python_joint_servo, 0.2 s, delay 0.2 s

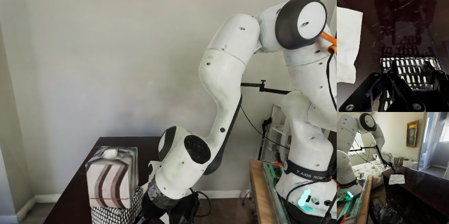R joints 35 34 -2 -122 -84 164 119, 492 335 38, 46 -3 -89, 7 100 0, 49. Camera 282 672 507, 34 -90 -26, -93 -37 5
arm.servo_j([0.606, 0.586, -0.027, -2.128, -1.473, 2.854, 2.085])
arm.gripper.move(0.049)

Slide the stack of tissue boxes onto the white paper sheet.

arm.servo_j([0.575, 0.697, 0.046, -1.929, -1.107, 2.656, 1.983])
